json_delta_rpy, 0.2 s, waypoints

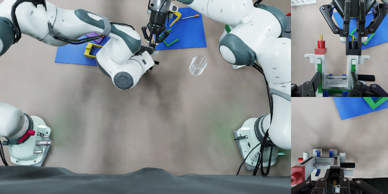R 394 -34 110, -73 18 -66, -24 -97 0, 21. L 343 17 102, 62 -17 -76, -25 -97 0, 62. Camera -172 1 1146, 29 0 -96, 1 -100 1

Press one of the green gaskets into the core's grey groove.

{"right": {"position": {"x": -0.2, "y": 0.3, "z": -0.1}, "grip": 0.00}, "left": {"position": {"x": 3.7, "y": -1.3, "z": -4.2}, "rotation": {"roll": 0.6, "pitch": -0.2, "yaw": -1.0}}}
